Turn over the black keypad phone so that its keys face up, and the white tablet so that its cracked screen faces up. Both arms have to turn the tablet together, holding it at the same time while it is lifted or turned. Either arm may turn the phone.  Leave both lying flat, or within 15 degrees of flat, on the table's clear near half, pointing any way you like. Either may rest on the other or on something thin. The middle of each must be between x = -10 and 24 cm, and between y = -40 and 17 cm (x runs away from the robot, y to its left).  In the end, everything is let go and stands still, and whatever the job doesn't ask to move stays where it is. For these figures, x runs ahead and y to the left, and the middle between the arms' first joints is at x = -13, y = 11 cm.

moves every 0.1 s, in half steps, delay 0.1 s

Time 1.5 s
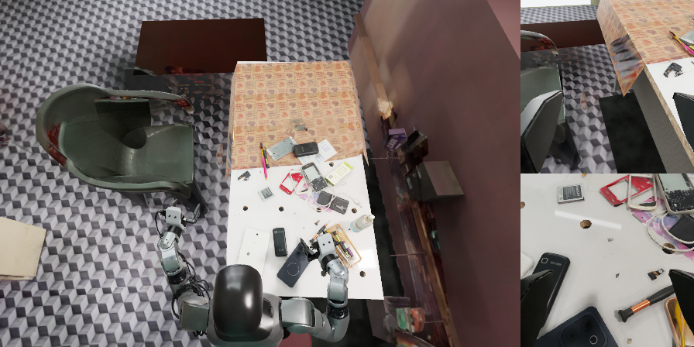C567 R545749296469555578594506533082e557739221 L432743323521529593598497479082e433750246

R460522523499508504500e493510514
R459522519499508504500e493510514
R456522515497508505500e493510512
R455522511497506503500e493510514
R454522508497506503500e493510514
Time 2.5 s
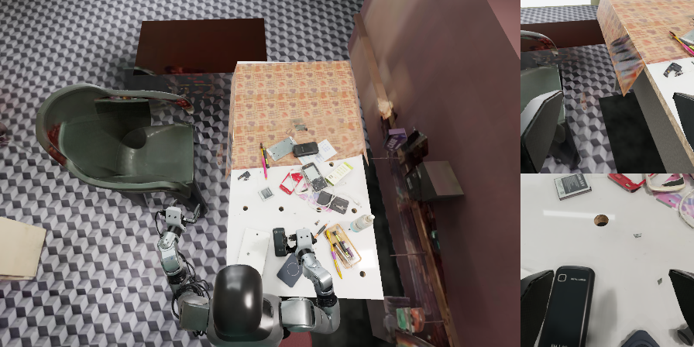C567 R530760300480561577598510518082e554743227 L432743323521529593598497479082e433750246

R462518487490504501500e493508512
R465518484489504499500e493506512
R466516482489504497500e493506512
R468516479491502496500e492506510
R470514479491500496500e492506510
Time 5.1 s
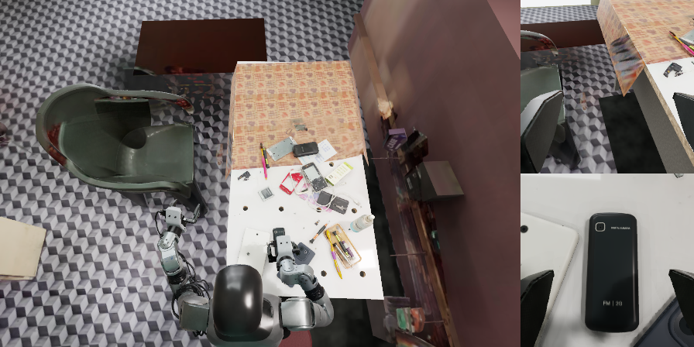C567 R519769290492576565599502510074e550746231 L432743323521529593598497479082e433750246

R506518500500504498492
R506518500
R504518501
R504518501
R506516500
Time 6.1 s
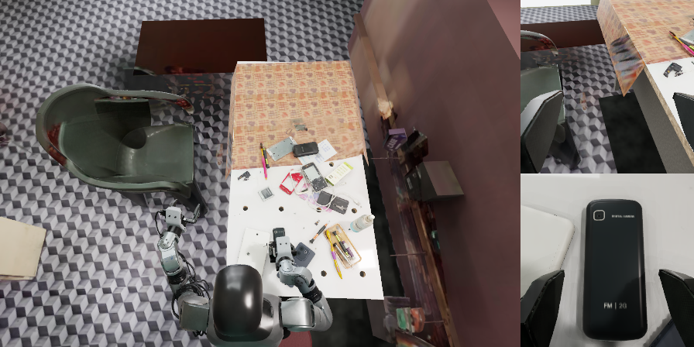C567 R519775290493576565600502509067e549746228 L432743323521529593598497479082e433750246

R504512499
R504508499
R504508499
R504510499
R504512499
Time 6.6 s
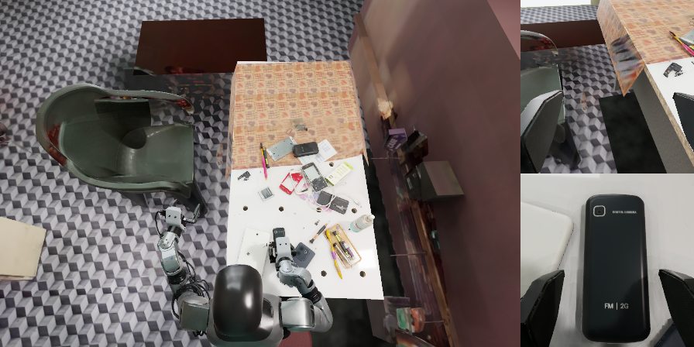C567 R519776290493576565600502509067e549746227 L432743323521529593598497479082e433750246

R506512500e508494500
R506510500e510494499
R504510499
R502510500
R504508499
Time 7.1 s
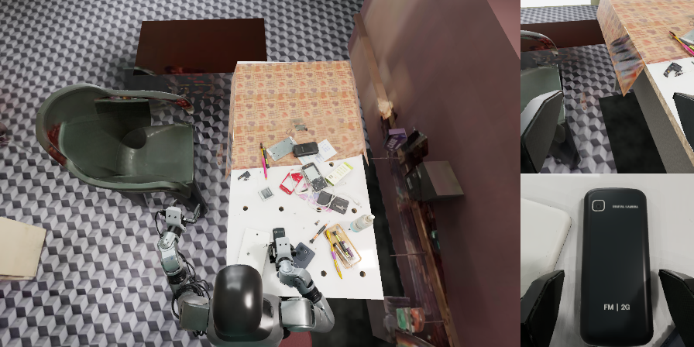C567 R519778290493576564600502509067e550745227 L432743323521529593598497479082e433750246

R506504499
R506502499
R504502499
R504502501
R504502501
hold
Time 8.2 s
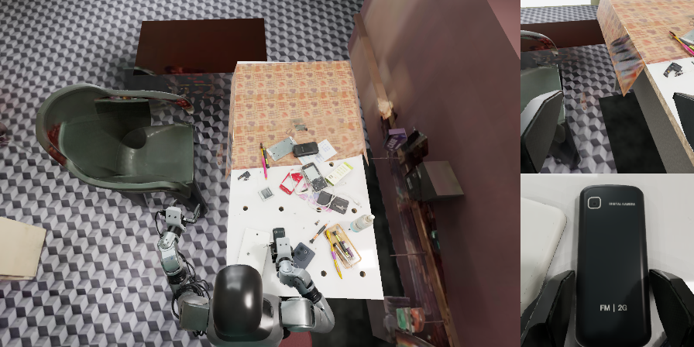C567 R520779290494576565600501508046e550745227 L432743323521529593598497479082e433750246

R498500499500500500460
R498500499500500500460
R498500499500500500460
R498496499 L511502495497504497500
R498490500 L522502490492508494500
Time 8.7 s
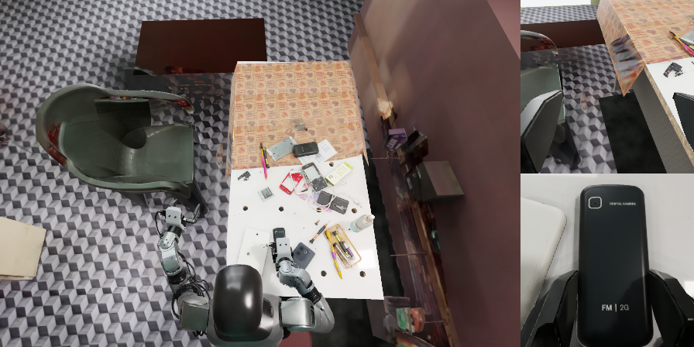C567 R520779290494576565600501508046e550745227 L432743323521529593598497479082e433750246

R500486500 L531502486490510492500
R499484502 L535500485490512492500
R499480504 L535500483490514492500
R500484506 L529500486492512494500
R500484506504500501490 L528500489492510494500
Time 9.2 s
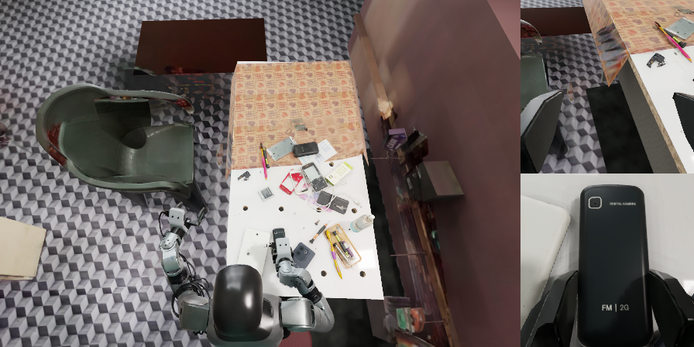C567 R520776289493577564600501509046e550745227 L438744319529535589596490473082e433750248

R500484506504498499490 L532500488492512492500
R500480506506498499490 L535500485490514492500
R499480504506498499490 L537502484487514491500
R499482504506498499490 L533500485490512492500
R500482506513494495490 L533502485490512492500
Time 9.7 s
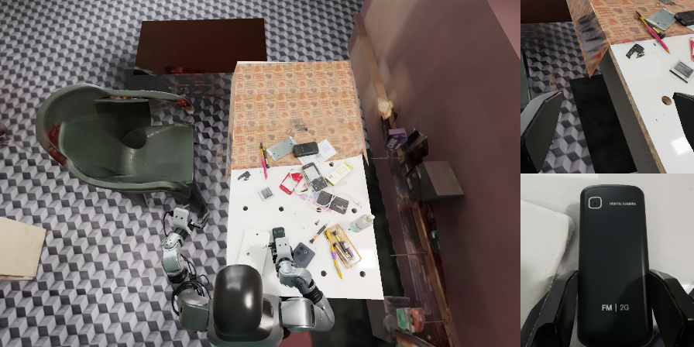C567 R519774289493575565599499511046e551745228 L444744317538540584593482467082e432748250

R500480506518490491490e521484495 L535502483489514490500
R500478508522488490490e525480492 L535500483487516491500
R496482507519490493490 L529500486489512490500
R496482507519490493490 L533502485489514488500
R498480509522488490490 L531502486489514488500
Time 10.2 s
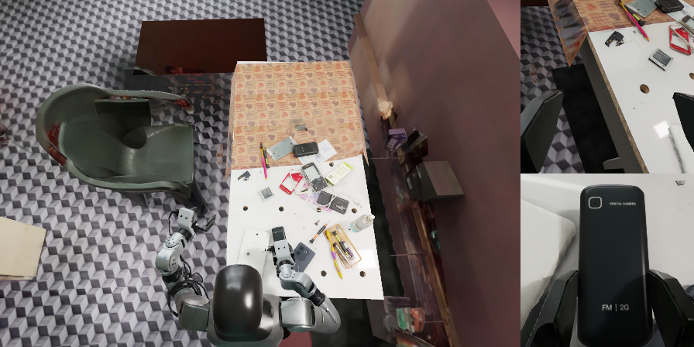C567 R519771289493568573598490519046e555742226 L450745313547544577588475460082e429746250

R498476509524486490490 L533502483486514487500
R496480509519490495490 L526500487489510490500
R496478509521490495490 L528498487489512490500
R496478509523488492490 L529498486489514490500
R496476509526486487490e524474504 L533500485487516489500
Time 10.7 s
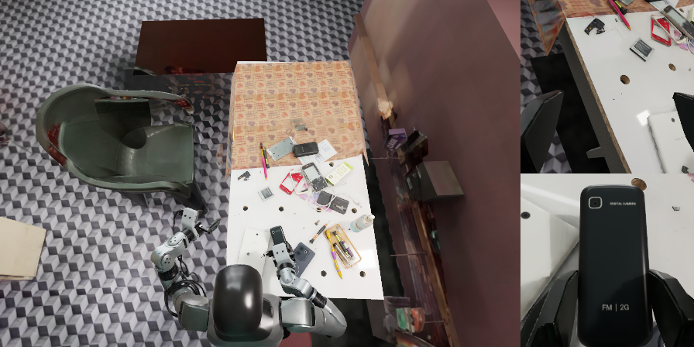C567 R519769290490559580594480527046e558738225 L456746311555547568583466456082e426744250

R494474510528484489490e525472508 L535500485486516487500
R494474508528484489490 L535500483484518487500
R496476507527486491490 L531500484486516487500
R494476508526484489490 L531500484486516487500
R496476507529482486490 L533500485484516487500e481480499
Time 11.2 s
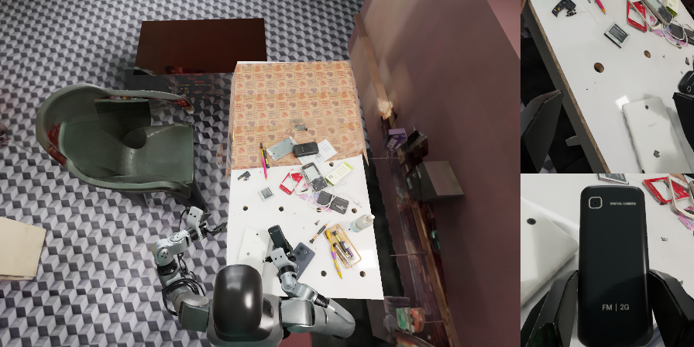C567 R519765290485546587588466534046e562733225 L462747307566549557575455451082e425742252

R496476507526484489490 L528498487487516489500e475476498
R494476508528484489490 L528496489486514485500
R494474508529482486490 L536498487483516482500
R493478506526484487490 L529494491486514485500
R493478506526482487490 L528496489486514487500e487480505
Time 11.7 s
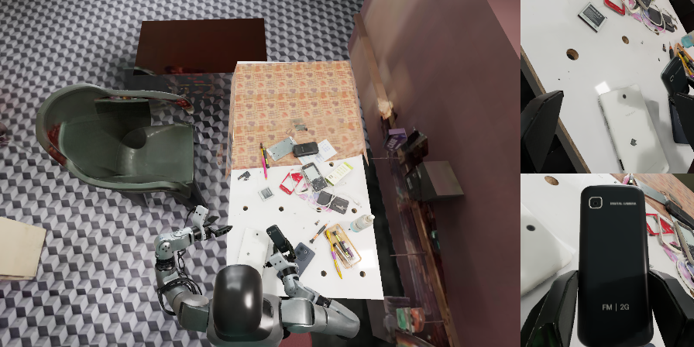C567 R518762291478532592578450537046e564730225 L468747304576549543565444449082e422739253

R491476506529480486490 L529498484484518486500e485476506
R493478506526484489490 L525494492488512486500
R491478504528482489490 L529492491488514485500
R493476506529480486490 L528492489485516483500
R495478505524484490490 L520494491488512486500e495480512
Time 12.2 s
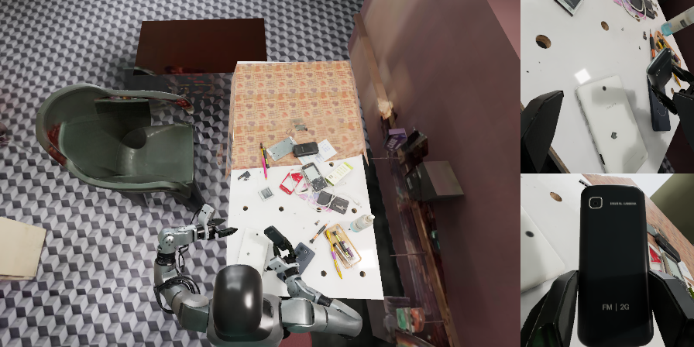C567 R517759291468519593568436537046e566728227 L475747301584546528554433449082e422736255

R493478504526484489490 L518498491485512489500e493478512
R491476504531480486490 L525496494484514486500
R491476504536474480490 L534492489480520478500
R491476504536474480490 L530498488479520483500
R491478504536474480490 L524500490478520485500
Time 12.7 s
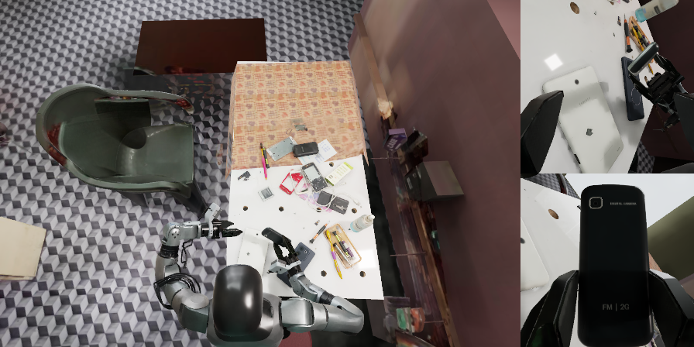C567 R515756292456505589554421531046e567726230 L480748298591540511540422452082e423733260

R490478502537474482490 L524500490478520485500e511478528
R490480502536474480490 L522500490478520485500e509474527
R490480502536474480490 L525500492480518485500
R492482502536474480490 L525500494480518485500
R492484502534474481490 L525498494480518485500
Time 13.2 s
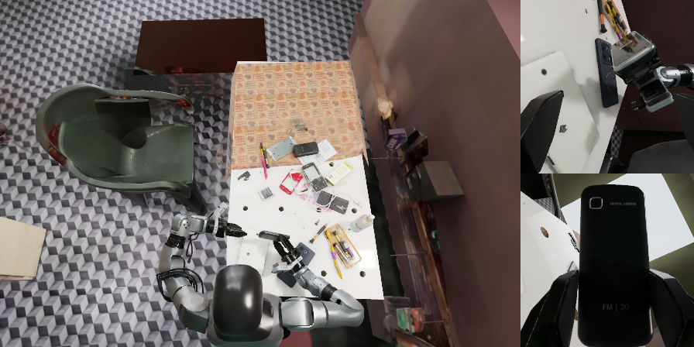C567 R513752293439491579536408517046e567725234 L486748295595530489524411462082e427730266

R493484504534474479490 L522498496480518485500
R493484504534476479490 L521500495480518485500
R493486504536476480490 L520500497484514486500
R493486504536476480490 L520500497487512489500
R493488506534476479490 L520498499494506493500e518488514
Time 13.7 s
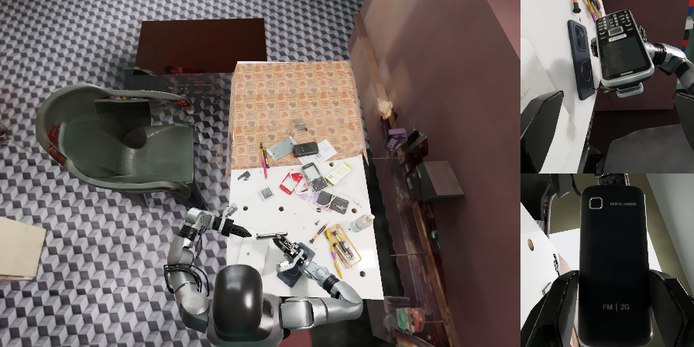C567 R510750293422483560518402496046e566725240 L492749292594517472510404474082e434728272

R495488505534476479490 L522496498e508492508
R499492504523484486490 L517490502
R499492504522486488490 L519486501500500494500
R498490507524484488490 L520490499
R498488509524484488490 L519488501
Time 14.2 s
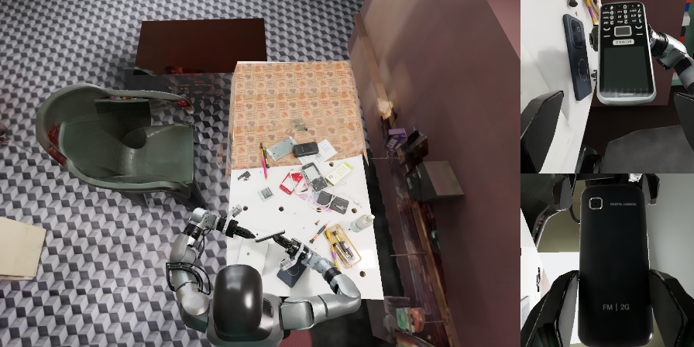C567 R509749293413483546509402482046e566725243 L495751291594517470510404475082e435728273

R501492506515492492490 L517488502503498495500
R503492505508498498490 L517486502502498493500
R504490507 L519484501502498493500
R504490507 L517484502502498493500
R504490507 L517484502500500494500
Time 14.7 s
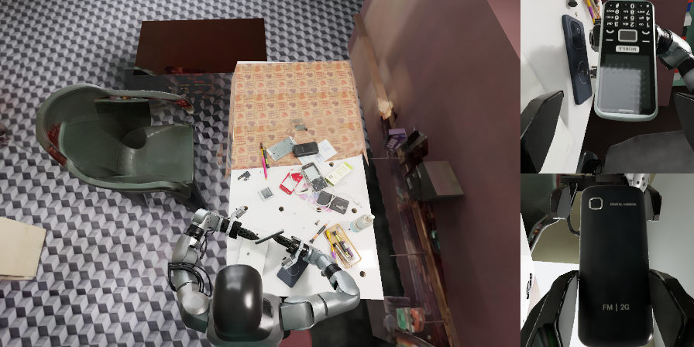C567 R508750293410484542507403478046e565725245 L498751290594518471510404475082e436729272

R504490507 L515484502e501490506
R502490508504500501490 L513486503e499490504
R501492506 L512488505
R501496504 L513488503
L514488505
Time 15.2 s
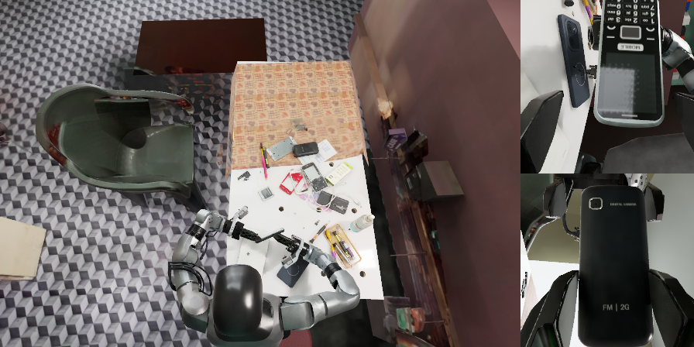C567 R509748294411483541507403476046e565725245 L500751289594517470510404475082e437729273

R500500500502498500490 L513486503
L513486503503498495500
L511484503503498495500
L514484505502498493500
L514484505502498493500
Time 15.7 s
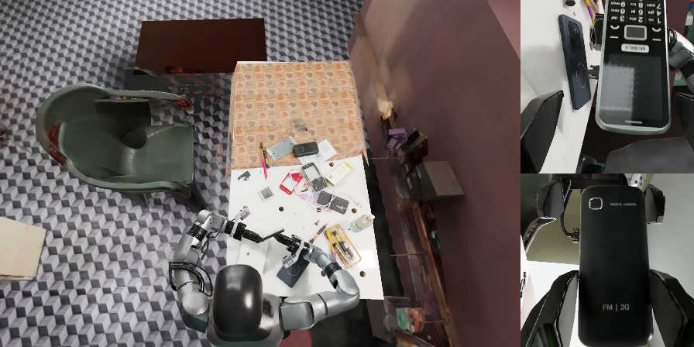C567 R509748294410483541507403475046e565725246 L502752289594518470510404475082e437729273

L514484505502498493500
L511484503502498493500
L509484504500498494500
L507482504500498494500
L506482507500500494500
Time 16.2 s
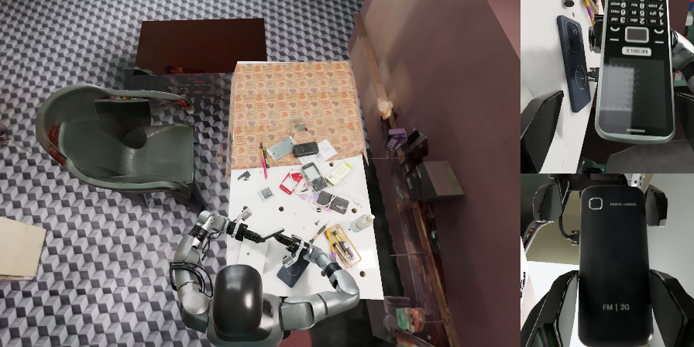C567 R509748294410483541507403475046e565725246 L503752288594518471510404475082e438730272

L504482507502500493500
L504486507
L501492506
L501492504
L501494504
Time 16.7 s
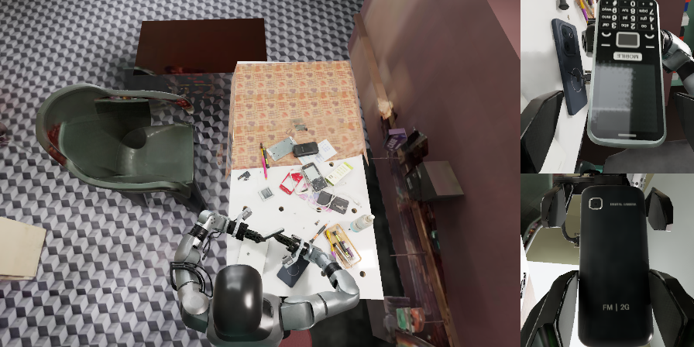C567 R509748294410483541507403475046e565725246 L503751289594516471508404474082e438730273

L500496502
hold
hold
hold
L500500500500500500460
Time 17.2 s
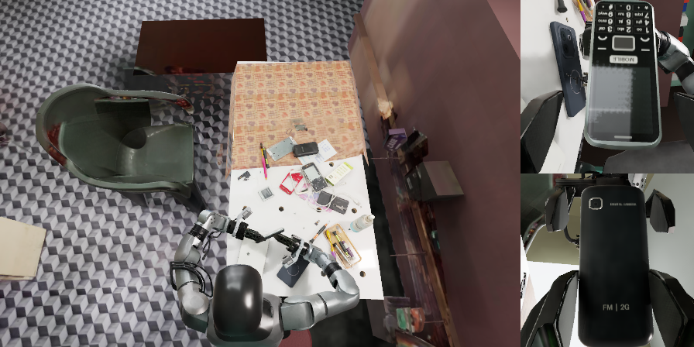C567 R509748294410483541507403475046e565725246 L503750289595515471507404474082e438730273

L500500500498500500460
L500500500500500500460
L500500500500500500460
L500500500500500502460
L500500500500500502460
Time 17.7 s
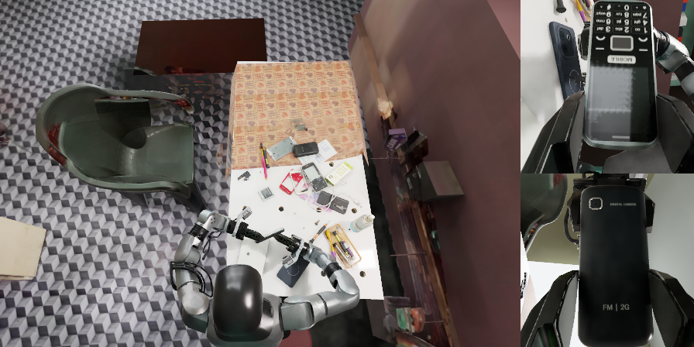C567 R509749294410483541507403475046e565725246 L504750289595515471507404474047e438730273

L500502500500500502460
hold
hold
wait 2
R500498500501500498531
R500498500501500498531
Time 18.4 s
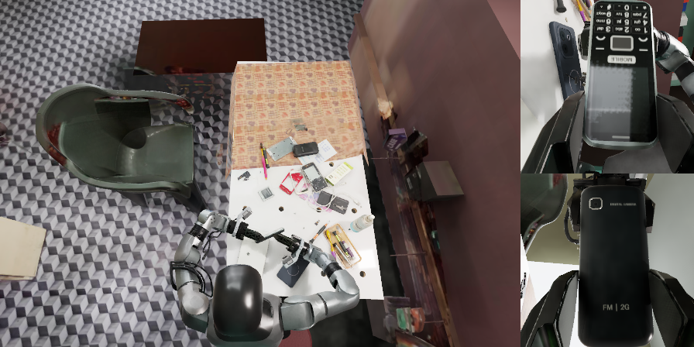C567 R509748294410483540507403475050e565725246 L504750289594516471508404474047e438730273

R500500502500500498525
R503502503500502498506 L500496500
R503504503 L500496500
hold
hold
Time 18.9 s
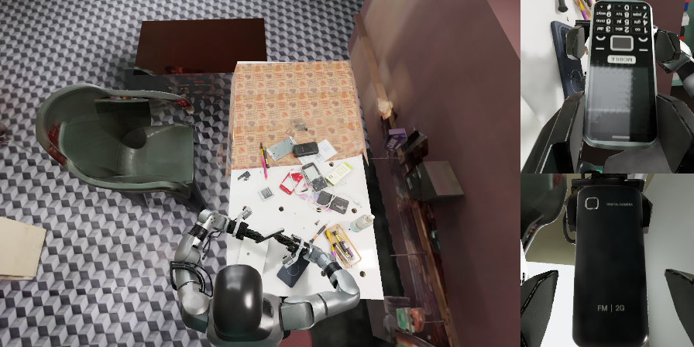C567 R508748294410483540507403475075e566724246 L503750289594516471508404474047e438729273

R511504495496502501500
R522506490490502501500 L499500502
R528506487488502503500 L497500505
R527504485486502503500 L497502505
R527508483475504506500 L504506509515498509490
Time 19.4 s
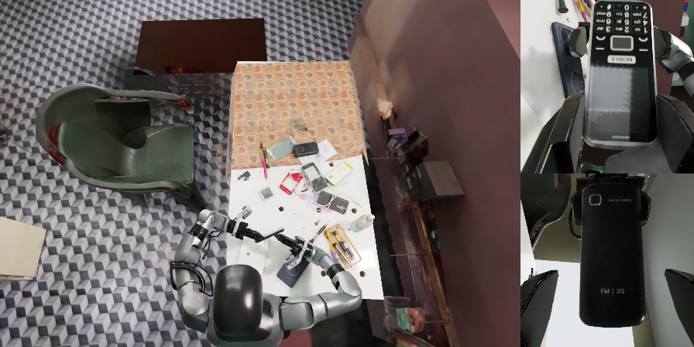C567 R513749292411486543506402480075e567722244 L503750290594516471508404473047e438729273

R526508481465508507500 L509510512529496517490
R522508480457508509500 L518508514540496519490
R519510479454510508500 L523506517541496516490
R513510480457508509500 L527510516537496515490
R512510481461508508500 L529512515533496514490
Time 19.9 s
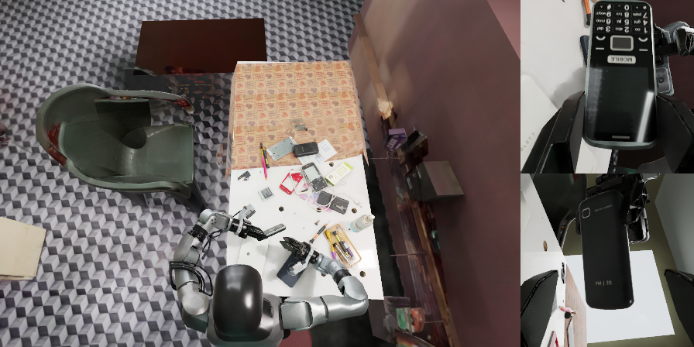C567 R518751289414496551509401508075e569717241 L506754293591537480523417450047e438729273

R508508483469506506500 L524510512528498511490
R508510483470506506500 L522512515528498511490
R506510482470506506500 L523514517528496513490
R508510482469506506500 L527516516528498513490
R504508484477504506500 L519510510519498510490
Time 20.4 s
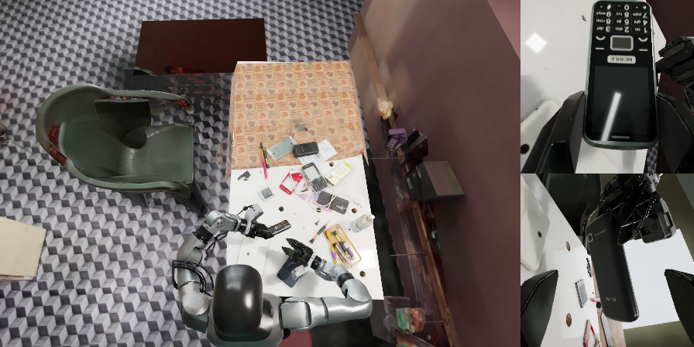C567 R521752286417506555513405529075e570712239 L512758297587549491532432434047e441730274

R504508484477504506500 L518512512519498510490
R504512483474506505500 L520514513521498511490
R505512480470506504500 L526516514526498514490
R502510485476504504500 L519512512521498509490
R502510483476504504500 L519512512521498509490
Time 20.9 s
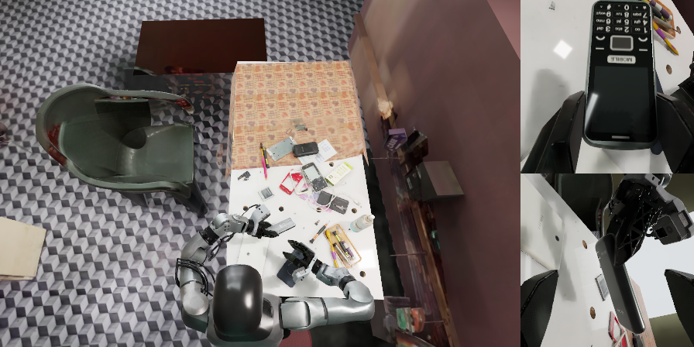C567 R521753284418512557516411543075e570710239 L515761299583556499537444426047e444730274

R501512481474506505500 L520516515523498511490
R503512479470506506500 L523520517526498514490
R502510483476506504500 L519514512523498511490
R501510481476506504500 L518514514523498511490e520512497
R500512477474506505500 L520516513525498510490
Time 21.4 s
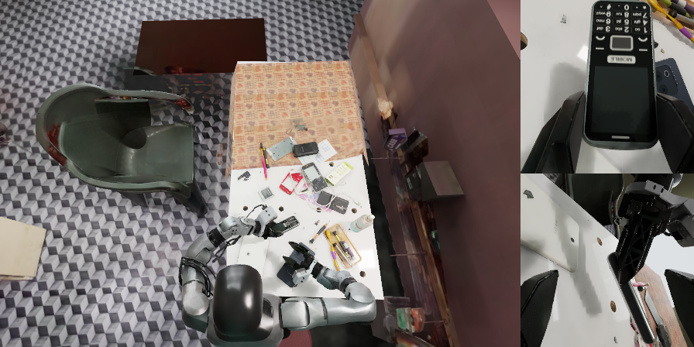C567 R522755281420519557520419555075e570707238 L519764301578562509542459419047e448731275

R500514475470506504500 L522520515526496512490
R501512479474504505500 L514516515521496509490
R499512480474506505500 L512520514521496511490
R498512478472506505500 L515522511521498511490
R498514476472506503500 L515524511524496512490
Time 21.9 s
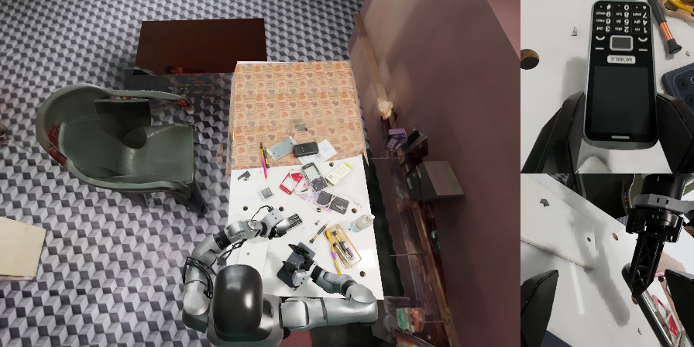C567 R522757278422528556524431569075e570705238 L523769304572566522546478414046e453733274

R499512480476506504500 L513520509521496511490
R497512480476506504500 L511520510519496510490
R496512478476504504500 L508518508518498508490
R498512478476504504500 L508520506517498508490
R498510478478504504500 L508518506517498508490
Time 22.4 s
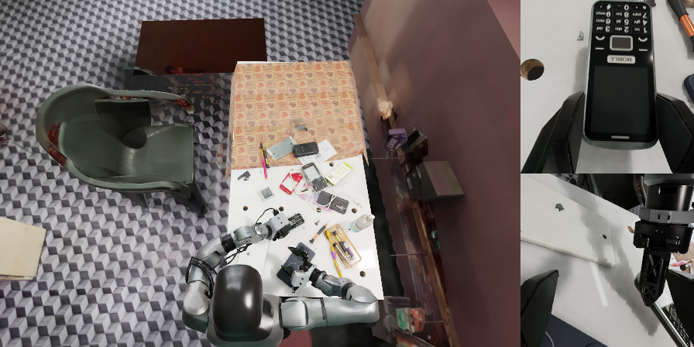C567 R521758275423534554527441576075e570703237 L525773306567568530548492413046e455734273

R497510480480504503500 L508516506514498507490
R497508482484504502500 L505512505512498505490
R498508484486504502500 L503510503507498502490
R500510484486504502500 L504510501
R497512482484504502500 L504512501
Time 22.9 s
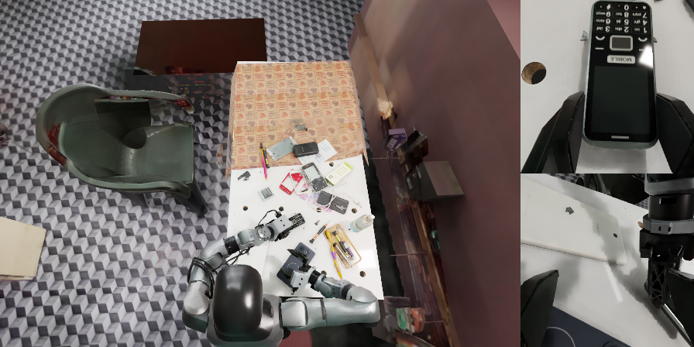C567 R520759273423538552530449581075e570702237 L526775306565568535548499413046e457735272

R499512482484504502500 L504512501
R500510484484504502500 L504510499
R500510484485504500500 L504510499
R498508484486502502500 L506510499
R498510484486502502500 L506510499
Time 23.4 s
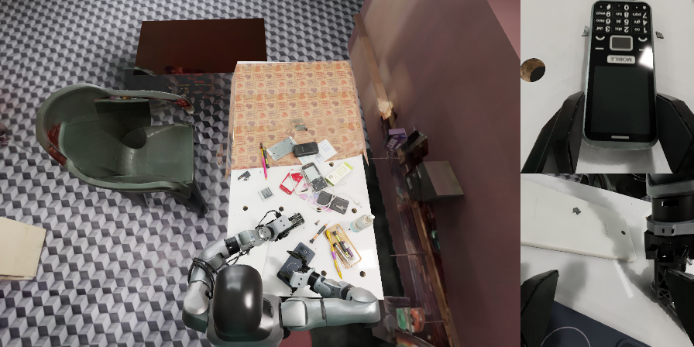C567 R520760272424541550532456584075e570702237 L526777307564568535549499413046e458736272

R500510484486504502500 L506510499
R498508486488504501500 L504508499
R498508484490502501500 L503508497
R498508486490502501500 L503508497
R500508484488502501500 L503510497
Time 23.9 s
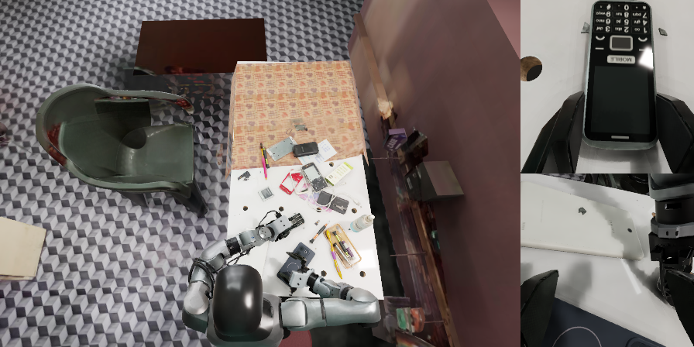C567 R519760271424543549533460586075e570701237 L526779307564568535549499413046e458736272

R500510484488502501500 L503508497
R500510484488502501500 L503508497
R499508488490502501500 L505504497
R499506490492502500500 L503504497
R501506489 L503504495
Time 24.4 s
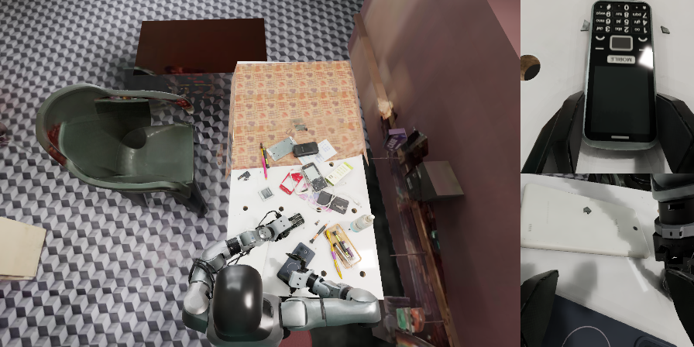C567 R519761270424545548534464587075e570701237 L527780307565567536549499413046e458737271

R501506489 L503504495
R501506489 L501504496
R500504492 L501504496
R501502496 L499504496
L499504496
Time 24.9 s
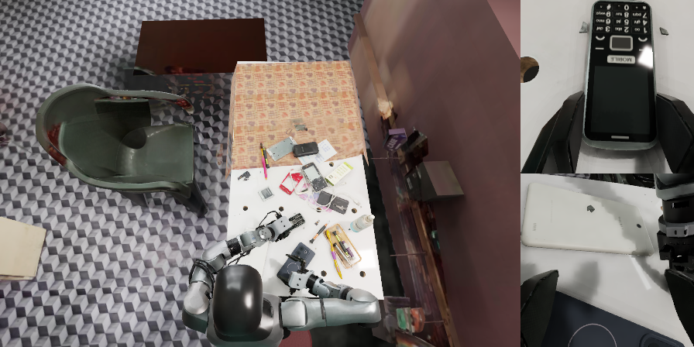C567 R519762269425546547534466588075e570701237 L527780307565567536549500413046e459737271

L499504496
L500504498
L500504498
L500504498
L500504498
L500504498
L498504499
hold
L498504499
R494504501496502501460 L498502499499500502518
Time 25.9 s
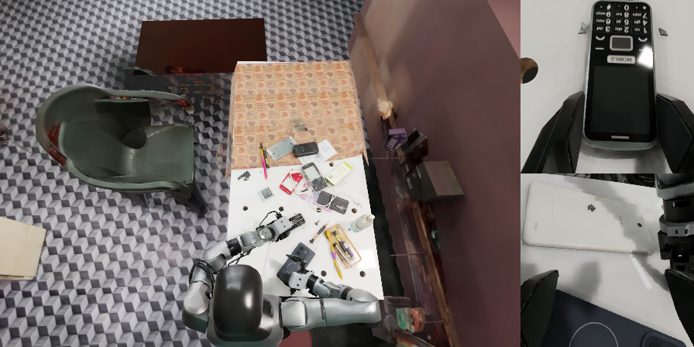C567 R519762269425546547534466588075e570701237 L527780307565567536549500413046e459737271

R488506503490502501460 L498504499499500502518
R485510504484504502460 L498502500500500500515
R483510504484504502468 L494500508
R486510503486504502481 L495488505
R488506503490502502493 L497476505
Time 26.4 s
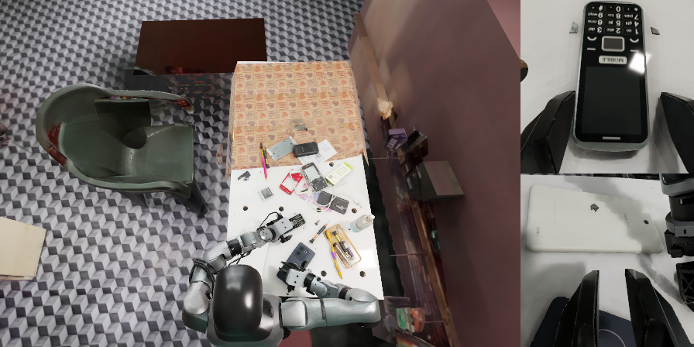C567 R517763269425549544537475590011e570702237 L528780306566567534547499412063e459737271

R488504503492502502500 L499464504
R488504503492502502500 L504452507
R490502502 L510456508504500493500
R490504502494500501500 L505458503504494491500
R490504502492500502500 L492462502504488491500
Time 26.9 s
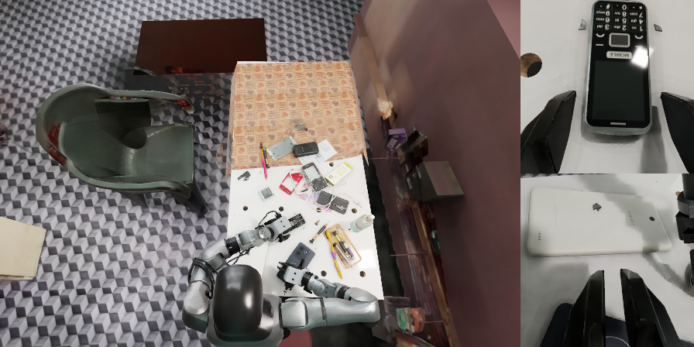C567 R515765269425551542538480590010e570703237 L525777306563570535549500413063e457736272

R489504505492502502500 L487458497501486489500
R489502505494502501500 L492462500501488489500
R488502503494500501500 L490464501501488487500
R490502502494500501500 L487468497501486487500
R491502504494500501500 L481470497501482487500
